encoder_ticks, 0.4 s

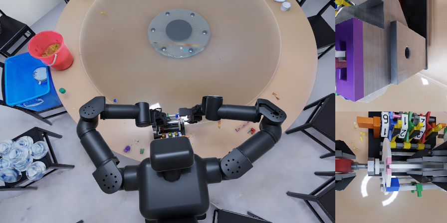R joints -89 -61 102 -135 -46 59 30, 321 -153 165, 0 28 -96, 100 1 0, 24. L joints -97 33 -116 -119 -102 -40 1, 320 -15 143, 0 -49 -87, 100 1 0, 20. Camera 10 4 1258, 33 -1 -94, -9 -100 -2
1036,1350,3212,512,1520,2720,2394,24,948,2420,726,690,884,1598,2064,20

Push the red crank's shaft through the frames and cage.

1043,1374,3198,517,1495,2735,2374,0,948,2420,726,690,885,1598,2065,0
